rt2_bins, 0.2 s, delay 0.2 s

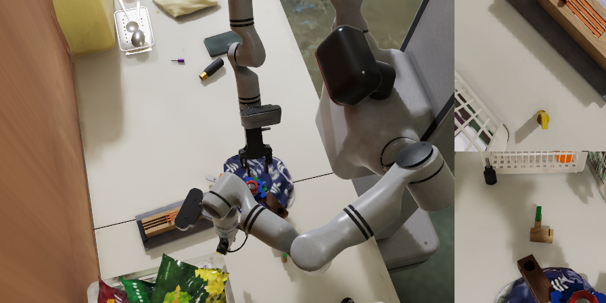R 232 -26 101, 0 61 -79, 100 0 0, 45. L 350 163 104, -5 0 -100, -60 -80 3, 25. Camera 436 542 1385, -9 -44 -89, -98 21 0

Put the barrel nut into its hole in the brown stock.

0 128 128 128 128 128 128 79 133 129 129 131 129 131 154
